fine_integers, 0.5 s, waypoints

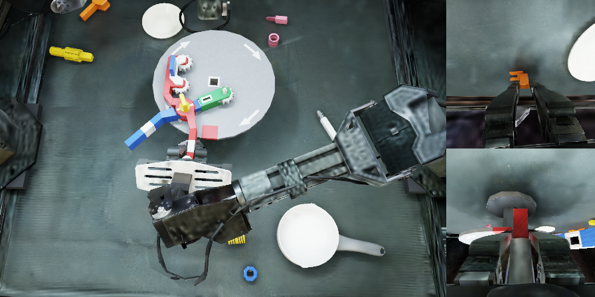R -34 39 124, 72 -5 -70, 6 100 -1, 12. L 369 24 27, 14 2 -99, -10 100 1, 12. Camera -263 -23 776, 33 1 -95, 2 -100 0
-3385,3898,12373,716,23386,-411,1209,36867,2395,2725,-1472,29942,233,1236

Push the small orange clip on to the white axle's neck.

-3380,3881,12374,698,23383,-431,0,36001,2625,6000,-2360,29837,4,0
